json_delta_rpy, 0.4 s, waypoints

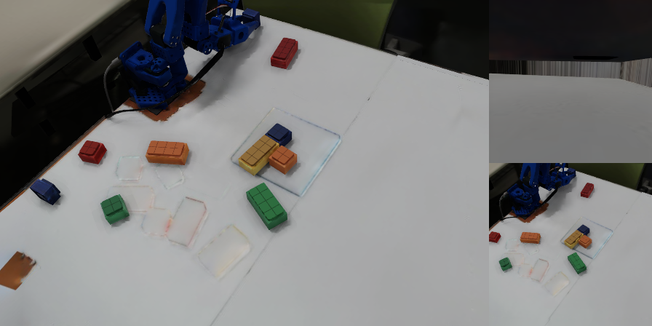R 12 240 19, 7 95 -29, -100 7 -3, 30. Camera 515 -321 536, -44 41 -80, 78 62 -11

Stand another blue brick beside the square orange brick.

{"arm": {"position": {"x": 4.3, "y": 0.3, "z": 8.0}, "rotation": {"roll": -0.6, "pitch": 0.2, "yaw": -0.7}, "grip": 0.00}}
